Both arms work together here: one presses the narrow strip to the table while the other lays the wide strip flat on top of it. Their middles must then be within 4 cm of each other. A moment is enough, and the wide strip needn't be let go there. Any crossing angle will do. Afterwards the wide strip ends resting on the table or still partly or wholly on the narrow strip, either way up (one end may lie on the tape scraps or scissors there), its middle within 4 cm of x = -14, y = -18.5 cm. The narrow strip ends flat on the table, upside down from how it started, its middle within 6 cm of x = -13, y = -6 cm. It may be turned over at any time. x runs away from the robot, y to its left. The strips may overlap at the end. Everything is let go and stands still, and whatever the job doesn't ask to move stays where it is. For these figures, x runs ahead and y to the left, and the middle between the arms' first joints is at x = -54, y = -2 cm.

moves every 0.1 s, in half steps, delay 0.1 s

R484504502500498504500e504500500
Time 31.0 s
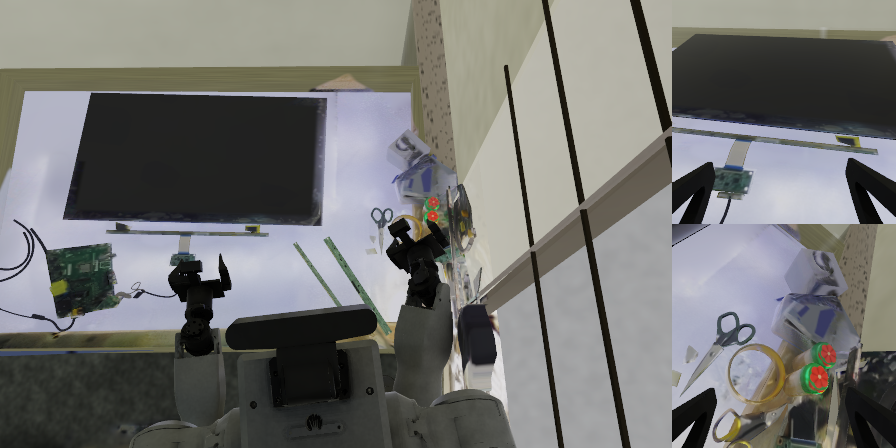C569 R540814362495560579583459537089e523808216 L412814346488537592599503511089e436803189

R436514510498490514500e514504504
R379528514497480528500e527506507
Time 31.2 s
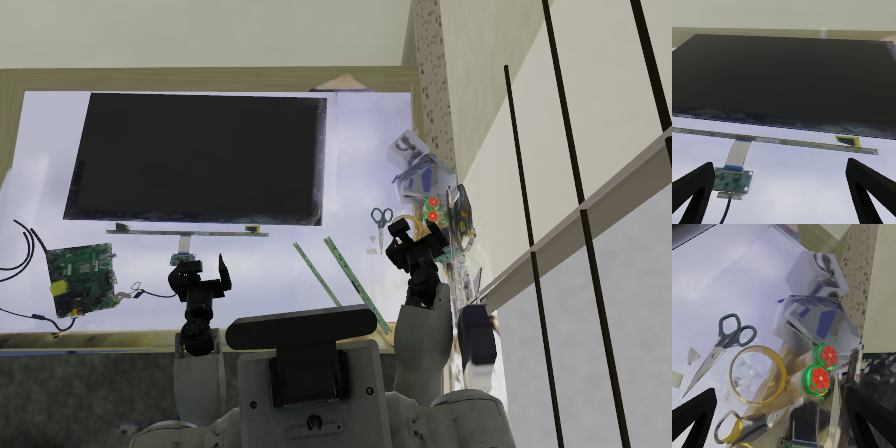C569 R536814363491559580584461538089e525808216 L412814346488537592599503511089e436803189

R332550504490472535500e541508507
R313566483481470538500e551510508
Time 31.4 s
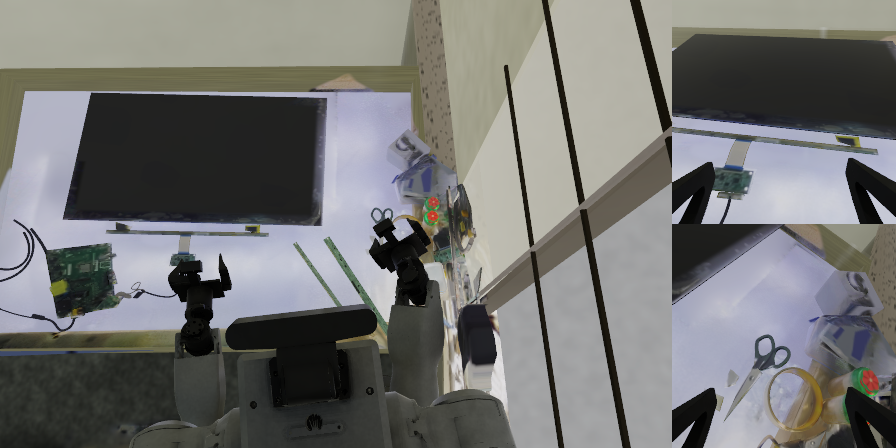C569 R523817363479560577584471545089e527808215 L412814346488537592599503511089e436803189

R309574461475468537500e559508509
R326578440472470533500e559508511
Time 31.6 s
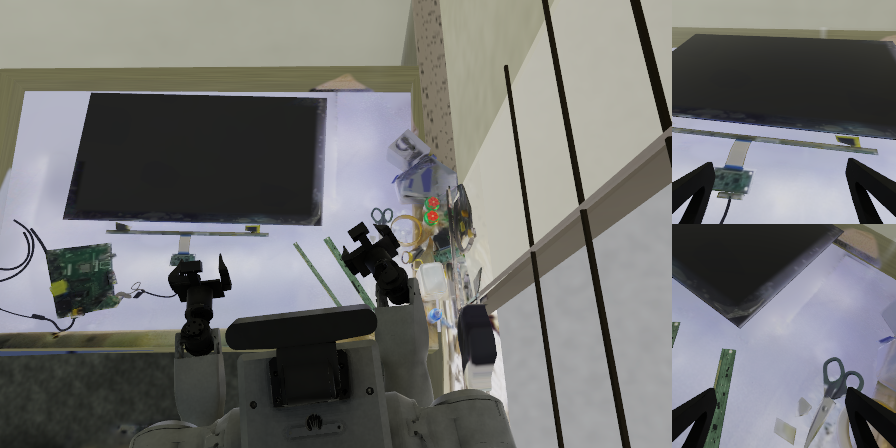C569 R498825359457560567580491559089e534809216 L412814346488537592599503511089e436803189

R358576428469474524500e553506511
R396566431472480517500e543504509
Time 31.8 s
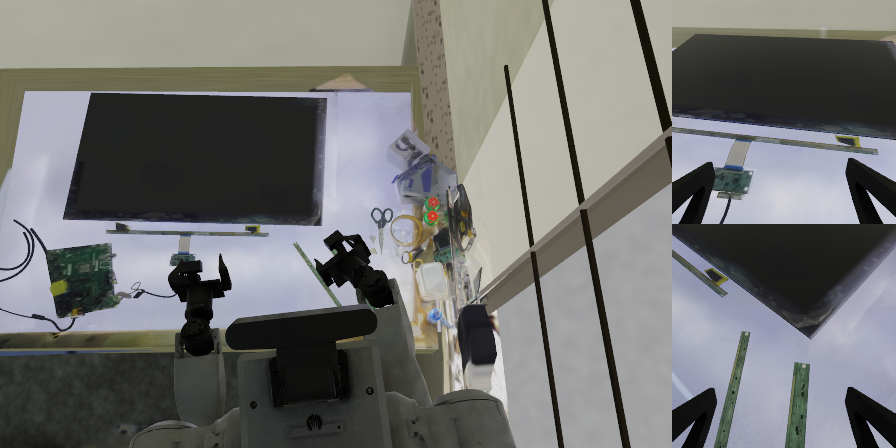C569 R481833351445562555574507567089e539810216 L412814346488537592599503511089e436803189

R439542456483488508500e527502507
R479518487494496501500e511502507
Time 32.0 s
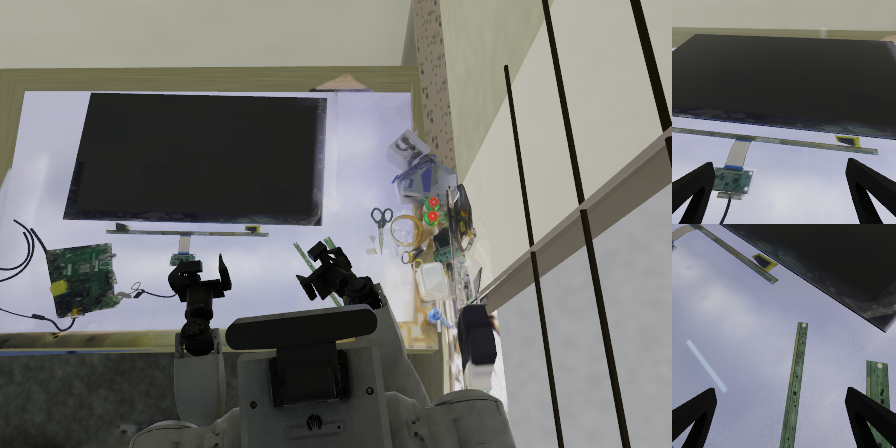C569 R474838345439563548570515570089e542810216 L412814346488537592599503511089e436803189

R498502504
R499496506
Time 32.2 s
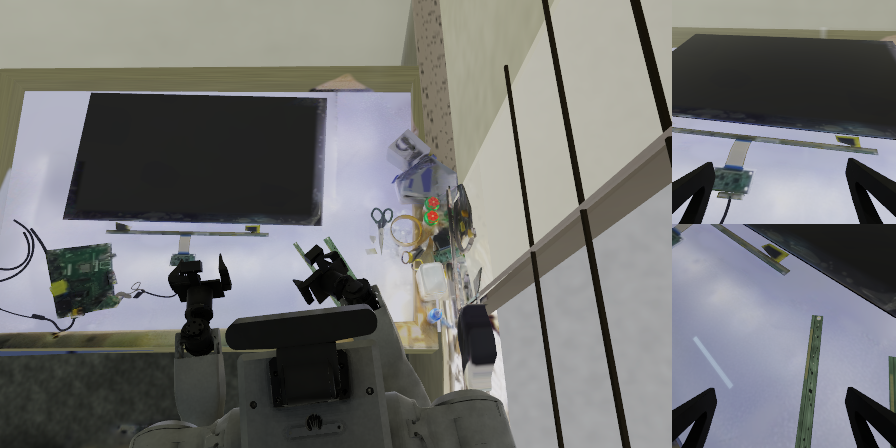C569 R474839345440564548570514570089e543810217 L412814346488537592599503511089e436803189

R498498504
R498498504
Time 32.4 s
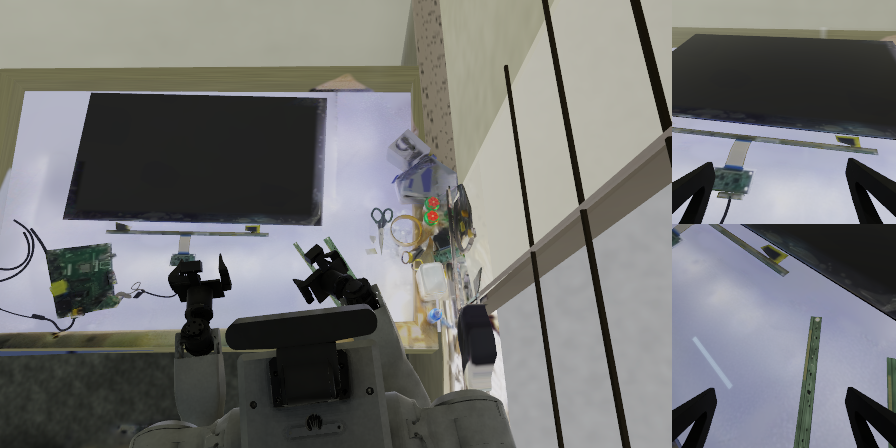C569 R474838345440564548570514570089e543810217 L412814346488537592599503511089e436803189

R498498504
hold
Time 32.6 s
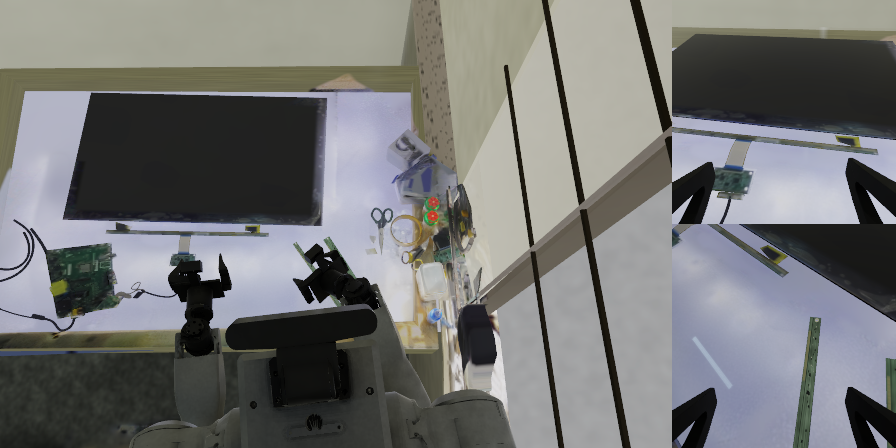C569 R474838345440564548570514570089e542810217 L412814346488537592599503511089e436803189

hold
hold
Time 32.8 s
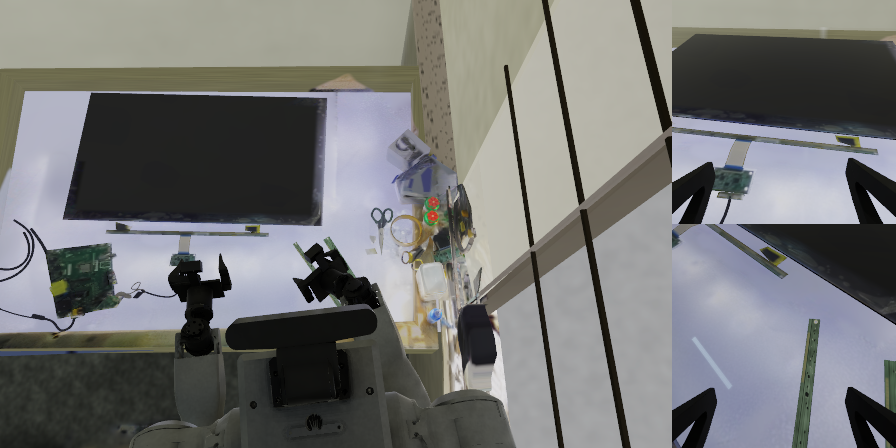C569 R474838346440564548570514570089e542810217 L412814346488537592599503511089e436803189

hold
R503512506500500500460
R506524513500500500460
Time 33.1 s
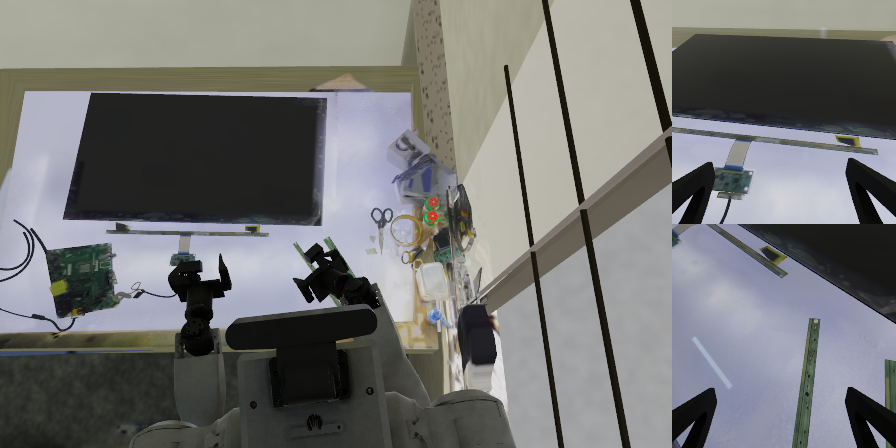C569 R474839346440564548570514570082e542810217 L412814346488537592599503511089e436803189

R508530517500500500463
R506524517502500500484
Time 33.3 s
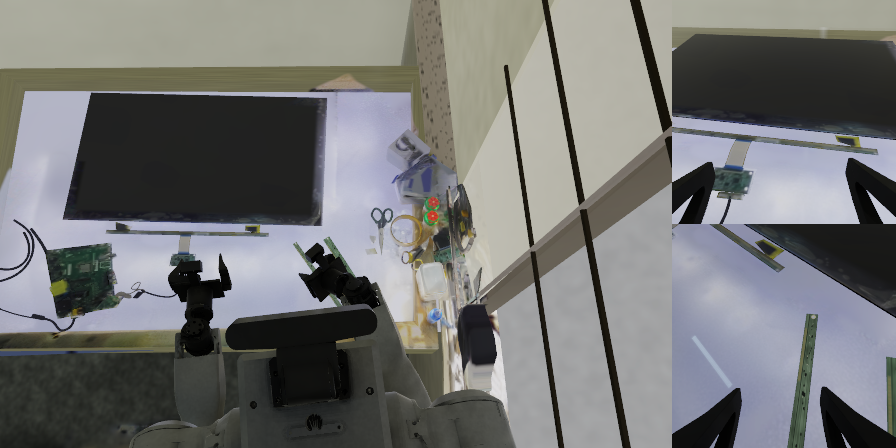C569 R475842347440565548571514569040e542810219 L412814346488537592599503511089e436803189

R505516513
R501514506
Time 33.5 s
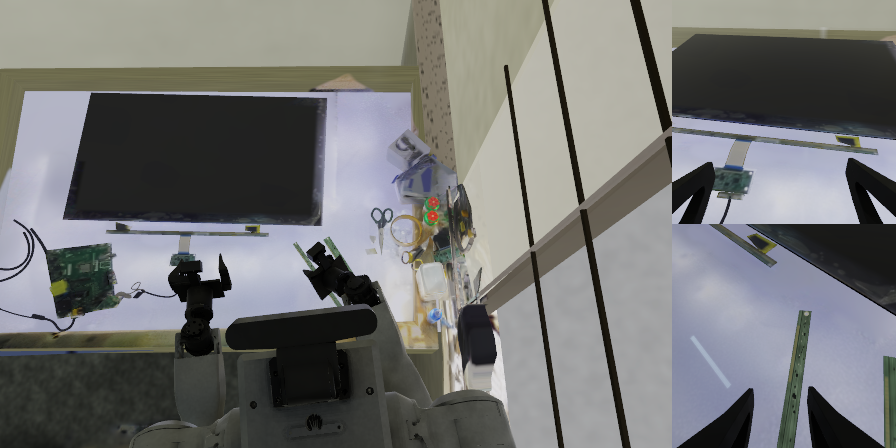C569 R475844348440564548571514569037e542811219 L412814346488537592599503511089e436803189

R502514502
R500508502
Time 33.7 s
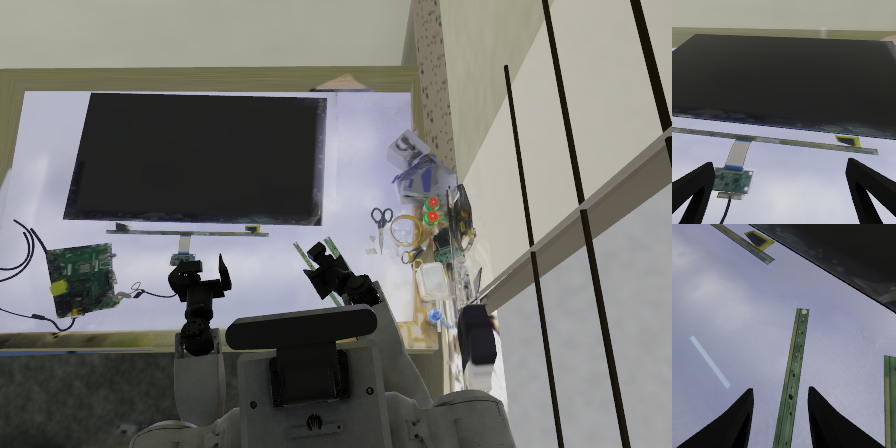C569 R475846348440564548570514570037e542811220 L412814346488537592599503511089e436803189

R500508502
R500508502
